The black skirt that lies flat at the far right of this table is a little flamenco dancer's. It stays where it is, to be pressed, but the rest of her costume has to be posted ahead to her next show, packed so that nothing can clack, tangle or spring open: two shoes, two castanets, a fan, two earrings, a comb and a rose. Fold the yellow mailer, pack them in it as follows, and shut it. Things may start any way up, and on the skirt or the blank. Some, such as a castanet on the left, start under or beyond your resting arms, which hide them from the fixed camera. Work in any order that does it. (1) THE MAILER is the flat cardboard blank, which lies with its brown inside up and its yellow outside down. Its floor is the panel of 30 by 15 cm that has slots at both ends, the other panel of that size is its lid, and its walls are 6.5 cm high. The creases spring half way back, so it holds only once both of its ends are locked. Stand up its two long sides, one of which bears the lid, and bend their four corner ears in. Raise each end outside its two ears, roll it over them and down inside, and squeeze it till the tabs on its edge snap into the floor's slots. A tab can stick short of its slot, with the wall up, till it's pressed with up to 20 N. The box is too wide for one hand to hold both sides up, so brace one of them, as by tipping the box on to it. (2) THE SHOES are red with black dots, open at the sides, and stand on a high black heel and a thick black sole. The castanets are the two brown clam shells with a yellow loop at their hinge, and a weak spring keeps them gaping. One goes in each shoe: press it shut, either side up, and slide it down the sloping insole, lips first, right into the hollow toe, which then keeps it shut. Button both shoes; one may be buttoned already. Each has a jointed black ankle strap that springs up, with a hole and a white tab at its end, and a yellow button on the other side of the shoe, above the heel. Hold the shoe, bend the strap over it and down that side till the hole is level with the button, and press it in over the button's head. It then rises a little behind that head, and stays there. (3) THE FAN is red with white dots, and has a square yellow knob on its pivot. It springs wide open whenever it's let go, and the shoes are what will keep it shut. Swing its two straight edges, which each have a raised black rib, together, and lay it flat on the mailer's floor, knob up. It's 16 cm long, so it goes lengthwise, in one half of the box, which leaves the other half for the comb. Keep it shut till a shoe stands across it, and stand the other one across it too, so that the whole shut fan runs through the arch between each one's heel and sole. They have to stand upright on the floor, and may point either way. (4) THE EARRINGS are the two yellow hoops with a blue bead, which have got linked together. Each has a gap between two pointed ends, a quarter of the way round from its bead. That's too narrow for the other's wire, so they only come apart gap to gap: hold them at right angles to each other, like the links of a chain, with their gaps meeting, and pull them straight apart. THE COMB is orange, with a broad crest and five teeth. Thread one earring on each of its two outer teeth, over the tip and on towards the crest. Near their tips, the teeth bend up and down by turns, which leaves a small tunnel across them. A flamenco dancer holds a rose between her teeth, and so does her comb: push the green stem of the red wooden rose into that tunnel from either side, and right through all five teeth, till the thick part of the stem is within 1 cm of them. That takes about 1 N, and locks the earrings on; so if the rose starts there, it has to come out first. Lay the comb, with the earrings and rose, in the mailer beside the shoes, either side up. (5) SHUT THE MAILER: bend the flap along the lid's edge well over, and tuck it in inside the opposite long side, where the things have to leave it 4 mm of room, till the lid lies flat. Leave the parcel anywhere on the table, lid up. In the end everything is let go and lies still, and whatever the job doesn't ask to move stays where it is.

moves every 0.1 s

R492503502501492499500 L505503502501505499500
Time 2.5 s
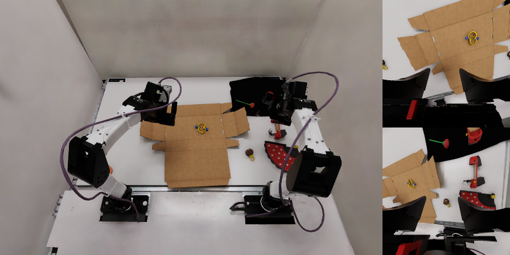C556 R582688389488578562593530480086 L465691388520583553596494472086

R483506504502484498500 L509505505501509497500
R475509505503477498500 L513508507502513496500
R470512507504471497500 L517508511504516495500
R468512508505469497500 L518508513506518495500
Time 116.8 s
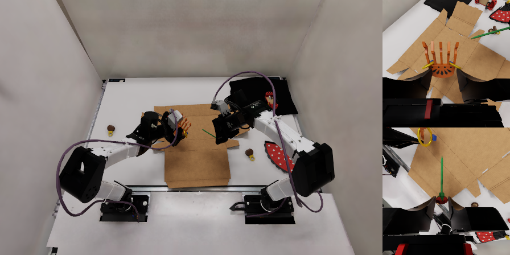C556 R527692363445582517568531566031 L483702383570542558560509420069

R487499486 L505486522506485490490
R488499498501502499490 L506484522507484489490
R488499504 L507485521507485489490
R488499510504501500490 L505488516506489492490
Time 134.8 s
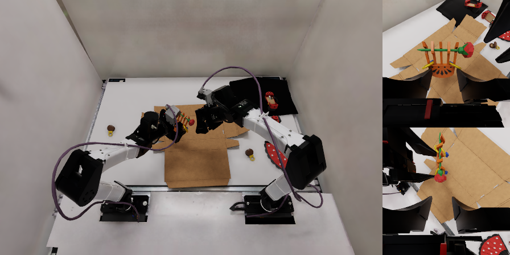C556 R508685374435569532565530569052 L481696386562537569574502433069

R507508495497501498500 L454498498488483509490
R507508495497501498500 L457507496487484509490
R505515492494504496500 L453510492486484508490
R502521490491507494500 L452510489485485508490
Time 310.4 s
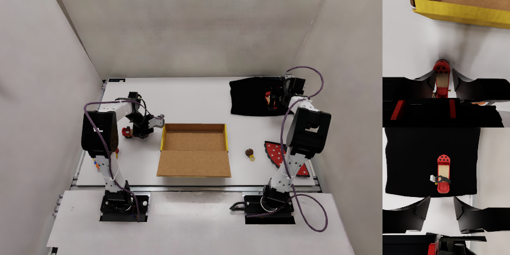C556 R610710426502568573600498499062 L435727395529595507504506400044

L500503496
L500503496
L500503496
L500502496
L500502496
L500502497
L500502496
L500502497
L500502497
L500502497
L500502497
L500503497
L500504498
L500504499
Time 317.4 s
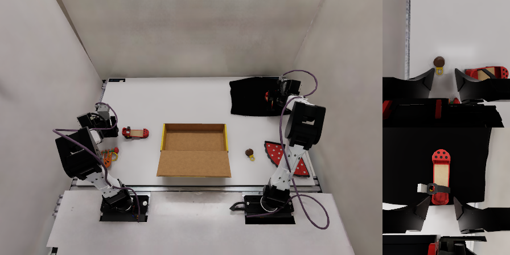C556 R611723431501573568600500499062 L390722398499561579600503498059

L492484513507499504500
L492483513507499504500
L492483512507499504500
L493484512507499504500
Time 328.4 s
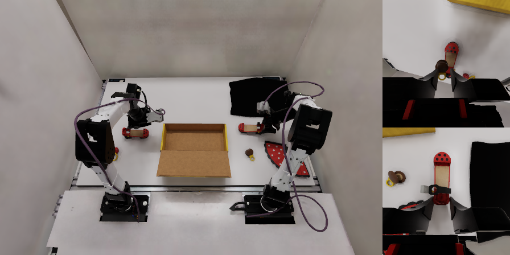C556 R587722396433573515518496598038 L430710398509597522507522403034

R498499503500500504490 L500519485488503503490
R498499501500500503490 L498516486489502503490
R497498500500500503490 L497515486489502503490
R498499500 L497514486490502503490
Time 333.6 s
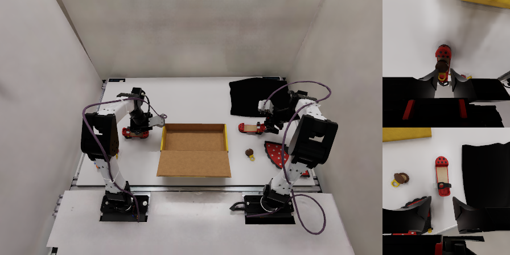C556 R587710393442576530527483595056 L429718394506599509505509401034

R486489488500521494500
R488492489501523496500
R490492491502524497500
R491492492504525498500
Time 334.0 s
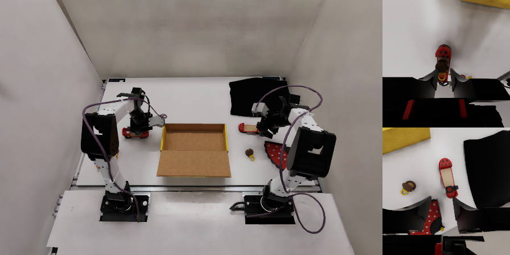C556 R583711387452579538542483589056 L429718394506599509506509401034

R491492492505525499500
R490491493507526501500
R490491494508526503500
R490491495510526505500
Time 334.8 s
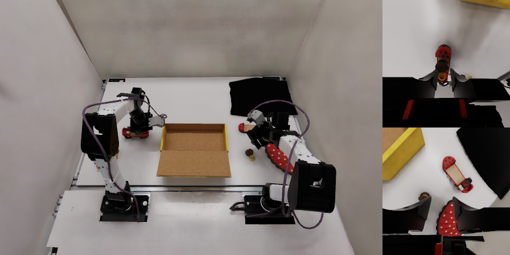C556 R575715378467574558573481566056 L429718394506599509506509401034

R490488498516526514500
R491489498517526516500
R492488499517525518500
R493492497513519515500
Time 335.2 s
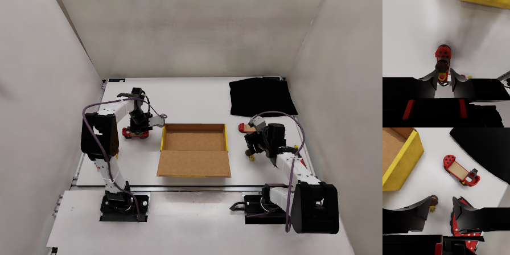C556 R571717373473564572588485546056 L429718394506599509506509401034

R494494497509513512500
R496496497506508508500
R497498497504505506500
R497499496503503504500
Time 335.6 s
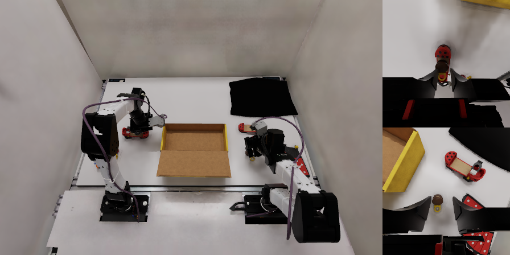C556 R570719370474561575591491540056 L429719394506599509506508401034

R497498497503502503500
R497497498503502503500
R497498497503502503500
R497499496502501503500
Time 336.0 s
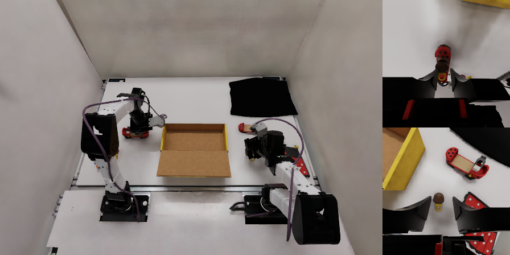C556 R570720368474562574592492539056 L429719394506599509506508401034

R497500496502501503500
R497498498503501502500
R497496499503501502500
R497494501503501502500
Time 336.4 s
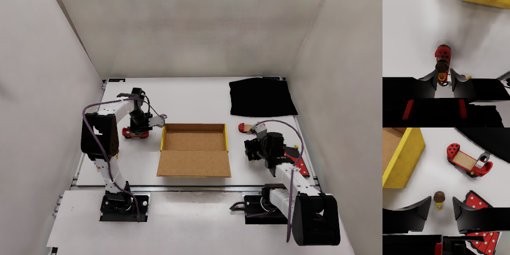C556 R570722367474562574592493539056 L429719394506599509506508401034

R497493502504501502500
R497494501503501502500
R497494501503501502500
R497494501503501502500
R497494501503501502500
R497494501503501502500
R497495501503501502500
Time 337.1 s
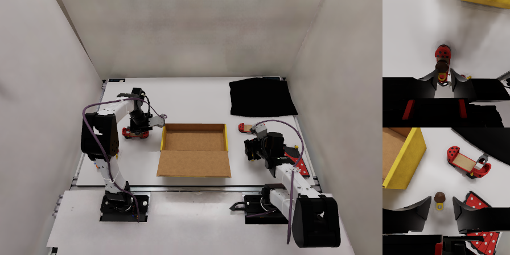C556 R569721367473561575592493539056 L429719394506599509506508401034

R499497501
hold
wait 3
R500504499499501501500 L498504500499499500490
R500508496497501501500 L496508500497498500490
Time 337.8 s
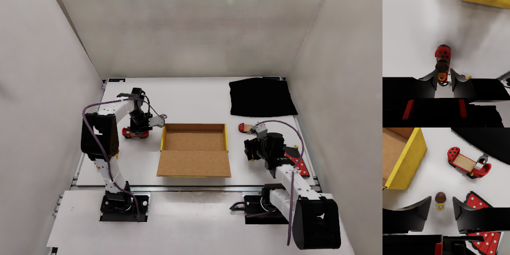C556 R569721367473560575592494538056 L429719394506599509506508401034

R500512495495501501500 L494511499496498500490
R500513495494501501500 L494514499495498500490
R500510497496501501500 L495514500496498500490
R500508498496501501500 L494516500495498500490
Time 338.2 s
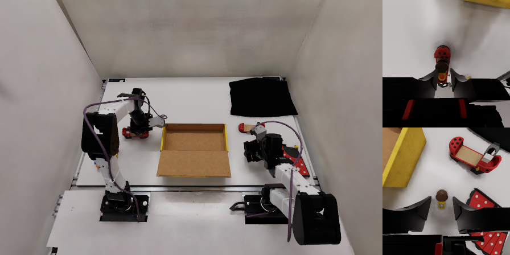C556 R569725365473565571593497538056 L429720394506600507506507400034

R500507500496500500500 L493515500495498500490
R500507501495500500500 L493515500495498500490
R500506502495500500500 L493516501495497500490
R500503505497500500500 L493516501495497500490
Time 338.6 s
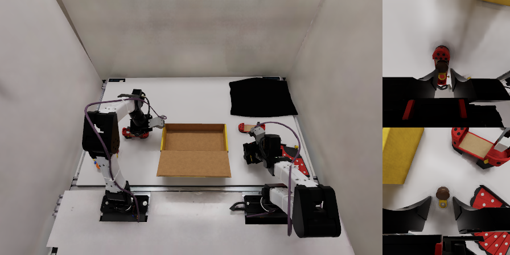C556 R569729363473570566593500538056 L428722393505600505506504400034

R500500507498500500500 L494515502495497500490
R500496509 L494512503497498500490
R500492510 L495509503498498500490
R500492508 L495509503
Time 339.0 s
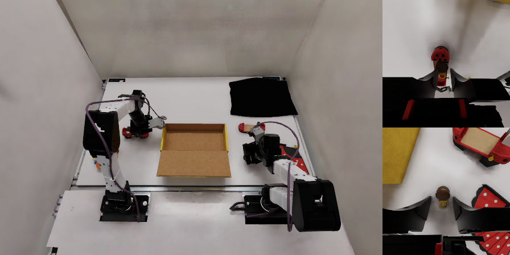C556 R569730363473572564593501538056 L428723393505600503507503400034

R500492508 L495509503498498500490
R500492508 L495509503498498500490
R500492508 L495509503498498500490
R500492508 L496509503
R500492508 L496508502
R500493507 L496508501
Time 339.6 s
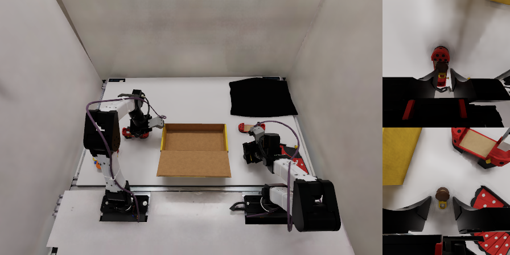C556 R569729364473571565593501538056 L428723393506600502508501400034

R500496505 L496508501
L496508501
L496508502
L496508501
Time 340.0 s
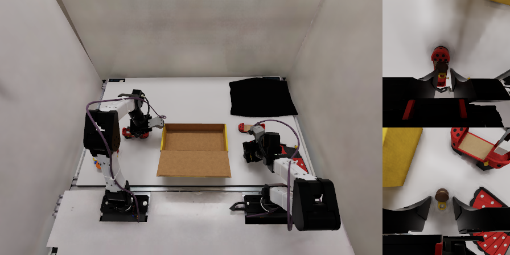C556 R569729365473571565593501538056 L428723393506600502508501400034

L496508501
L496508502
L496508502
L496508501
R500499500 L496509503
R500498500 L495510504
R500498500501500500491 L495510504
R499499500501500500491 L495510504
R499500499500500500482 L495510504
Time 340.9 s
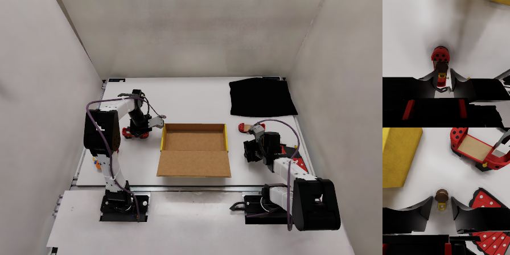C556 R569728365473570566593500538046 L428723393506600501509501400034

R500500499500500500482 L495510504
R500500499500500500482 L495510504
R500500499500500500482 L495510504
R500500499500500500482 L495510504
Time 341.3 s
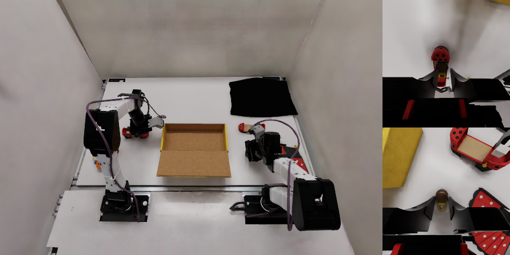C556 R569728365473570566593500537034 L428723393506600501509501400034

R500500499500500500491 L495510504
R500500499500500500491 L495510504
R500500499500500500491 L495510504
L495510504
L495510504
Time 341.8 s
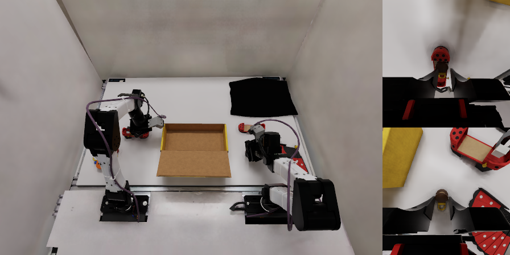C556 R569728365473570566593500538034 L428723393506600501509501400034

L495510504
L495510504
L495510504
R500501498 L495510504
R500501498 L495510504
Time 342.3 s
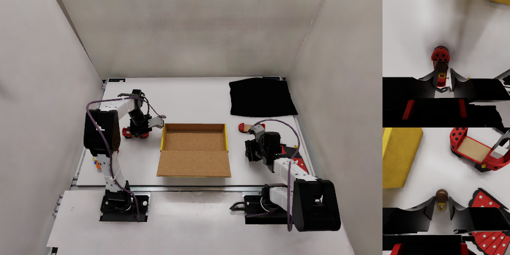C556 R569728365473570566593500538034 L428724393506600501509501400034

R500501498 L495510504
R500502498 L495510504
R500503498 L495510504
R500503498 L495509504
R500502498 L496509504
R500502498 L499510504499501501490
R500502498 L503510505499502501490
R500503498 L503510505
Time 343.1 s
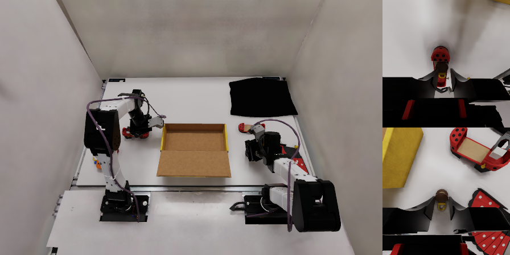C556 R569728365473570567593500538034 L427724393506600500509499400034

R500503498 L506510505500503501490
R500502498 L509510505501504501490
R500502498 L511510505501504501490
R500503498 L512510505501505501490
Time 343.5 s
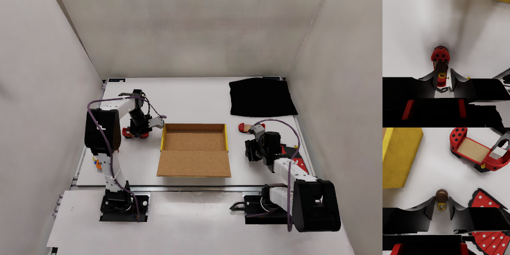C556 R569728365473570567593500538034 L427724393505600500508499400034

R500502498 L515510505501505500490
R500502498 L517510505501505499490
R500503498 L516510505501504498490
R500502498 L514510505500504498490
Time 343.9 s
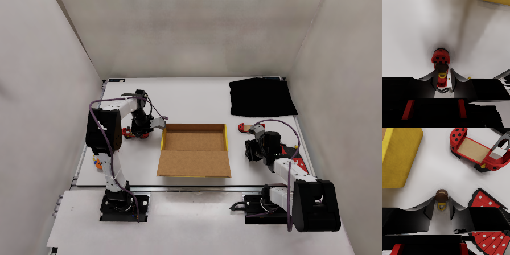C556 R569728365473570567593500538034 L429724393503600500506500400034

R500502498 L512509504500503497490
R500502498 L511509504500503497490
R500502498 L511509504500503497490
R500502498 L511509504500503497490
R500502498 L511509504500503497490
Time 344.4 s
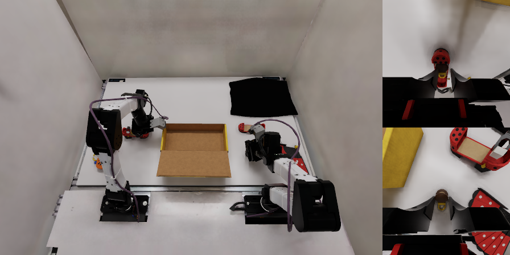C556 R569728365473570566593500538034 L429724393503600500506499400034

R500502498 L511509504501503497490
R500502499 L511509504501503497490
L511509504501503497490
L511509504501503497490
L511509504501503497490
L511509504501503497490
L510509503500502497490
L510509503500502497490
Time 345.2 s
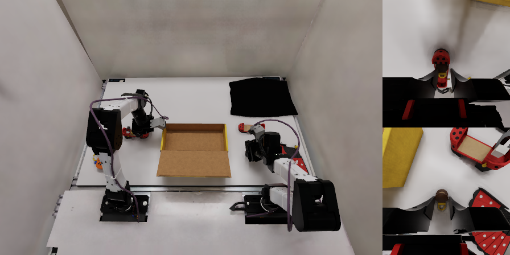C556 R569728365473570566593500537034 L429724394503600500505500400034

L510509503500502497490
L510509503500502497490
L510509503500502497490
L510509503500502497490
L510509503500502497490
L510508503501502497490
L510509503500502497490
L513508503501503497490
L516507503501504497490
L517507503501505497490
L515506502501504497490
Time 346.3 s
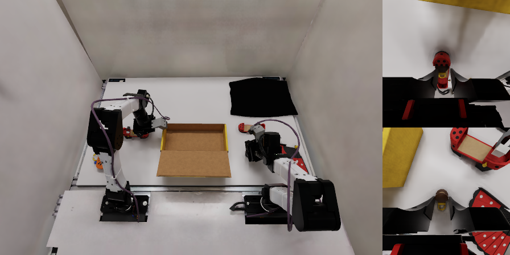C556 R569728365473570566593501537034 L431725394503600500503500400034

L512505501500503497490
L509505500500502497490
L509505500500502498490
L509505500500502497490
L509505500500502497490
L509505500500502498490
L509505500500502498490
L508505500500502497490
L508505500500502497490
L508504500500502497490
L508504500500502498490
L508504500500502498490
L508504500500502497490
L508504500500502497490
R500485503508500500490 L504503500500501497490
R500469506516500500490 L500501500501499497490
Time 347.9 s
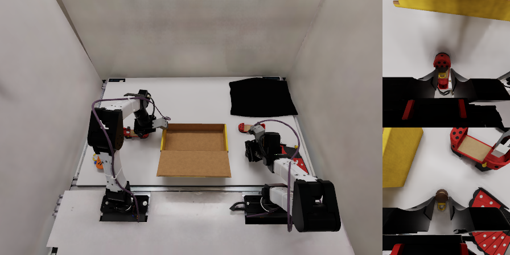C556 R569727365473568568593499538034 L432725394503600501503501400034

R500469506516500500490 L500500500
R500463507517500500490 L501501500501500497504
R500467504514500500490
R500477501509500500490
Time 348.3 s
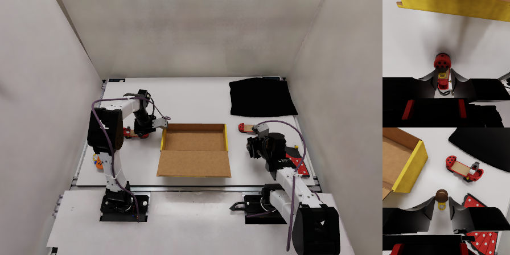C556 R568716368473554579593493537034 L432725395504600501503501400034

R500473506508500500490 L500500499500500499521
R500472510504500500490 L500500499500500499521
R499474514499498496490 L500485499505500498517
R499471519497495492490 L501470498509500498500
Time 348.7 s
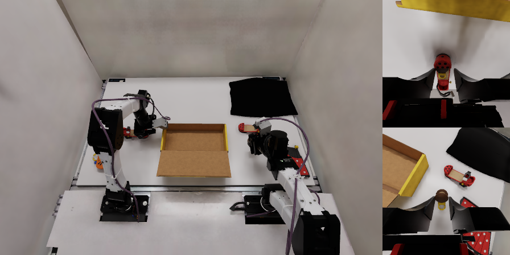C556 R568708372472549583592490537034 L432726394505600501503501400054

R499478518494492487490 L500461497511497498500
R500487513491490482490 L501453500513494498500
R501493510489488479490 L501460501510487499500
R502493509489487478490 L500474498505480500500
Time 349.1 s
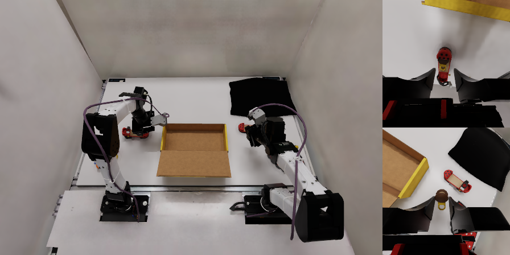C556 R567705376471558576587483546034 L432717395506599511507510401054

R504494510488487477490 L499484497501476501500
R505496509488486477490 L499484498500473503500
R504498508487485477490 L499484501501472504500
R505498508487484477490 L499485501501471504500
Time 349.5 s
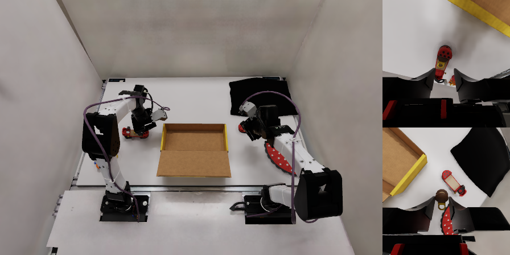C556 R567703382475573564575473561034 L431716394503599512533510406054

R504498508486483477490 L499487499500471504500
R505498508486482477490 L500487498500471504500
R505499507486481478490 L499486499501471504500
R505500506486481478490 L499486499502470504500
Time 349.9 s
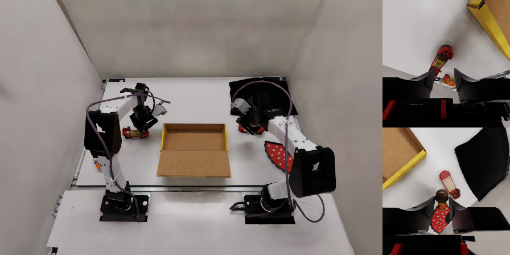C556 R566703387481584550558469575034 L431715393498599510557510418054

R505501504485480479490 L499486499502470505500
R505500503485479479490 L499486499502470505500
R506500502484479480490 L499486499503470505500
R506500501484479480490 L499486498503470505500
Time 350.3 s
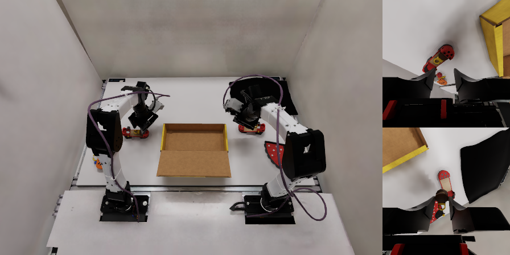C556 R566704392487591538541470586034 L431714393493599509574511434054

R506503503483479481490 L499486498504470505500
R506505504483480482490 L499486499504470506500
R507515508483486486490 L499486500504472506500
R507524511484491489490 L499486500504474506500
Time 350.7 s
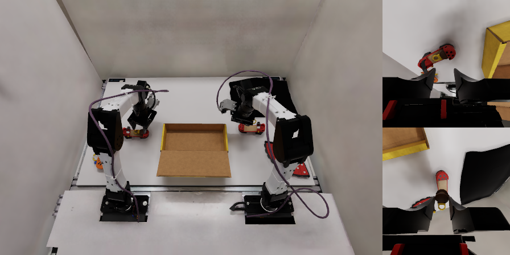C556 R566708398495597523520479596034 L431714392488599508590515460054

R507526510486495492490 L499486500504478505500
R511529505487498494490 L498486499505477505500
R515525500488501495490 L498486500505477506500
R515516498490501496490 L497486500504481506500
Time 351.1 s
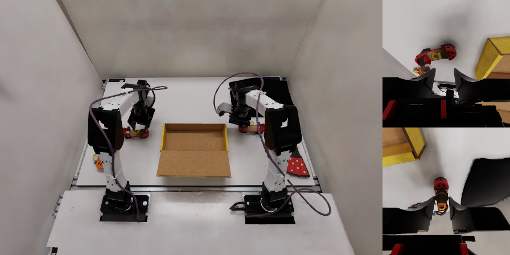C556 R566719401500599512518489598034 L431713392484598507596517480054

R513506497493501497490 L497486501505479506500
R510500496495500498490 L497487500505477506500
R508500494495499498490 L499494503504480505510
R508500494495499498490 L501500505503484504510
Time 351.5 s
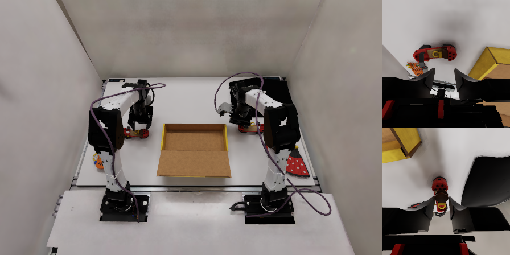C556 R567720401500599510519490598034 L431713392481598506598519498060

R508500494495499498490 L501501506502490504507
R508500494496500498490 L502501506501494503515
R508500494495500498490 L502498507502496502515
R508500494496500498490 L502497509502498502511
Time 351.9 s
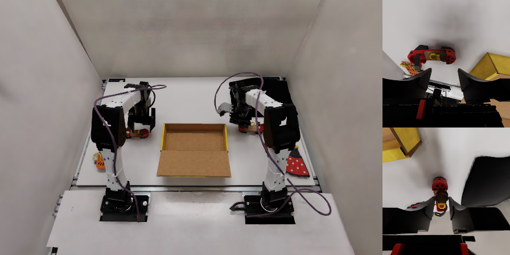C556 R567720402500599510518490598034 L432717392480598502598520504077

R507500494496500499490 L502497509502499502500
R507500494496500499490 L503497510
R507500494496500499490 L503498509503499501500
R506500494496500499490 L504497510503499500500
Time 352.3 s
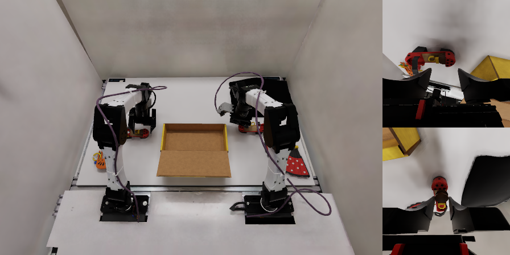C556 R568720402501600510518490598034 L432720392480598500598520504078

R506500494496500499490 L504495510504500500500
R506500494496500499490 L503493510504500500500
R506500494496499499490 L503491509504500501500
R506500494496499499490 L502490508504500501500
